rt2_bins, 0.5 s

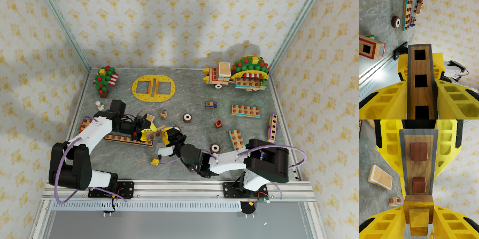R 206 56 179, 78 61 -11, 29 -21 93, 31. L 201 109 193, -11 -97 -19, 30 -22 93, 31. Camera -165 3 954, 49 -1 -87, 0 -100 1

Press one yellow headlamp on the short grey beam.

0 127 128 129 129 125 128 119 128 128 128 127 127 128 255
